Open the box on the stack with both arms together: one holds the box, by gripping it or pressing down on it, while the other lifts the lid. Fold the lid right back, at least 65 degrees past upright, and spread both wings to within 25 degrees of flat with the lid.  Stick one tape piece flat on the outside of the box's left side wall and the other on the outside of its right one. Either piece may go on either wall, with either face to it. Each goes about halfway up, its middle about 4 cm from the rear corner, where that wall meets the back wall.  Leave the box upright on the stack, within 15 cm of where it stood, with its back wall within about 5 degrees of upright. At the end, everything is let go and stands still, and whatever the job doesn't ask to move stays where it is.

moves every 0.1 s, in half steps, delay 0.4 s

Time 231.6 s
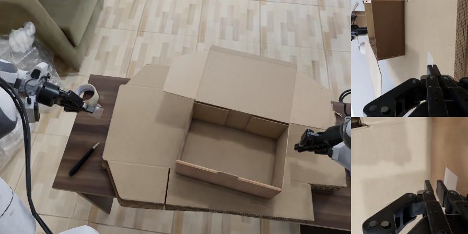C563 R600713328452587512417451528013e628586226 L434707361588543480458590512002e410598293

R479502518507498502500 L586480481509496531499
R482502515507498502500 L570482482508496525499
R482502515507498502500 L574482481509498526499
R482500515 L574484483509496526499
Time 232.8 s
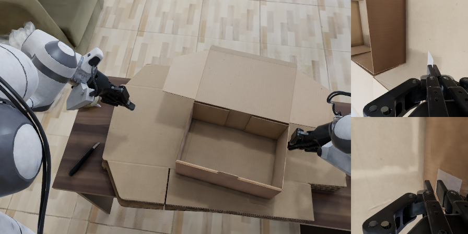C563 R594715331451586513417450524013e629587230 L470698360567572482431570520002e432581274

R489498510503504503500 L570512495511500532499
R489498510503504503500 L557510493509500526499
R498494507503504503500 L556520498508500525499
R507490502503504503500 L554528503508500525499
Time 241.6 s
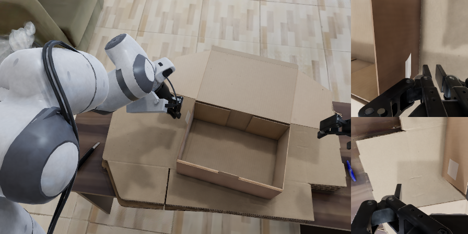C563 R613685322482598506406481529087e614580206 L505714358546587483417549525014e443584281

L534512499501496496500
L528510501501496496500
L508504506501496496500
L492498509501496496500
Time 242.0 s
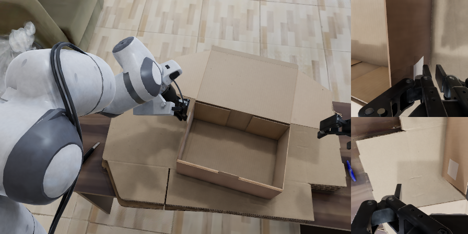C563 R613685322482598506406481529087e614580206 L510714357547587483418550527014e444585281

L469486515501496497500
L445474519503498501500
L433456515505500509510
L427442508505502515510
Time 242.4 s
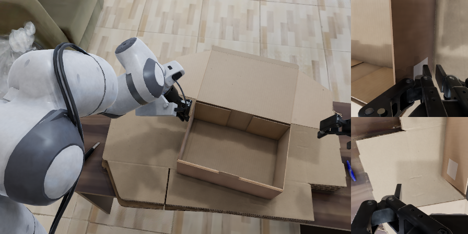C563 R613685322482598506406481529087e614580206 L511714357547587483418550527014e444584281

L434428499507502521524
L442418492507500525517
L451412487508500529532
L458412483508500529523
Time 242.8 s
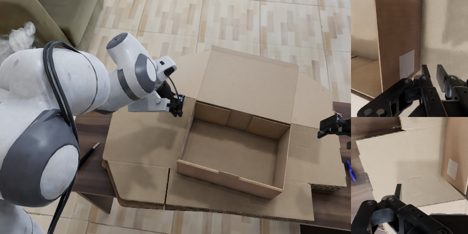C563 R613685322482598506406481529087e614580206 L502710361544589486415546527024e442583278

L466414482507500527532
L475420481507500525523
L483440482505500520526
L491460486500500513517
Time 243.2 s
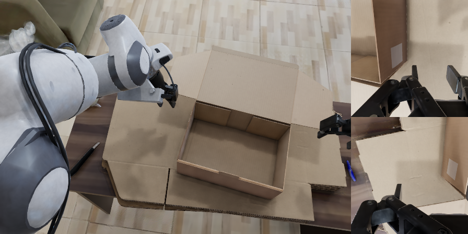C563 R613685322482598506406481529087e614580206 L494697363531595491410532529054e442579269

L498482488498502507508
L501496491
L504502494
L506502494
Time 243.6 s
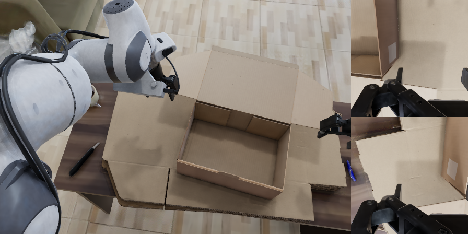C563 R613685322482598506406481529087e614580206 L490686362520598495407520529088e442576260

L506502494
L508502497
L506502500
L503502503
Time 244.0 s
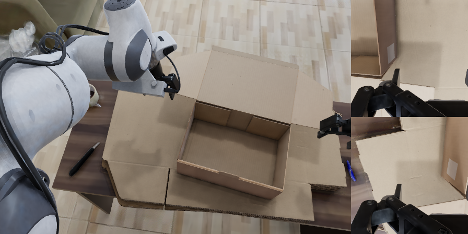C563 R613685322482598506406481529087e614580206 L489685361518598495406519530088e442576259

L501502504
L501502504
L501502504
hold
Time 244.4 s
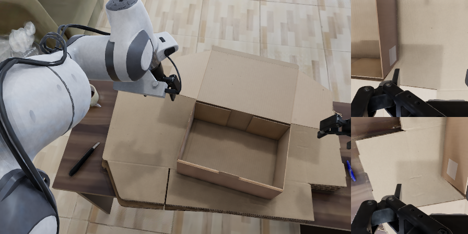C563 R613685322482598506406481529087e614580206 L490685360518598494407519530088e442576259

hold
hold
hold
hold
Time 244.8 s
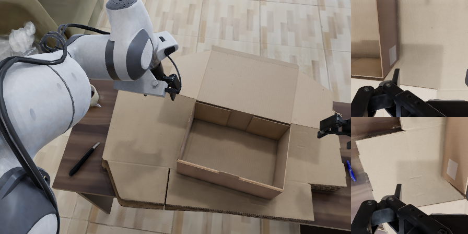C563 R613685322482598506406481529087e614580206 L490685360518598494407519530088e442576259

hold
hold
hold
hold
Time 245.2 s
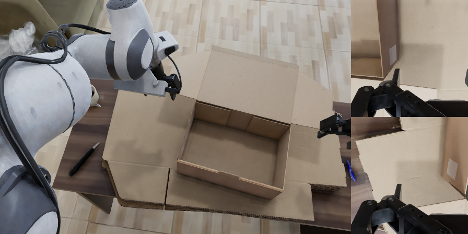C563 R613685322482598506406481529087e614580206 L490686361519598494407520530088e442576260

hold
hold
hold
hold
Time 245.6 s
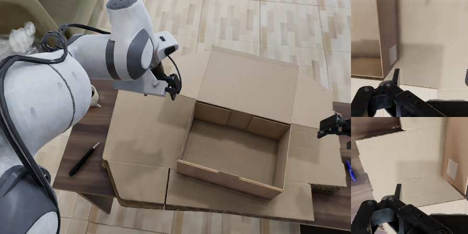C563 R613685322482598506406481529087e614580206 L490686361519598494407520530088e442576260

hold
hold
hold
hold
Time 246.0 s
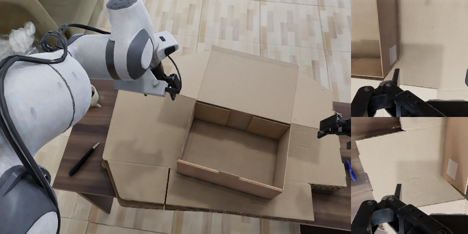C563 R613685322482598506406481529087e614580206 L490686361519598494407520530088e442576260

done
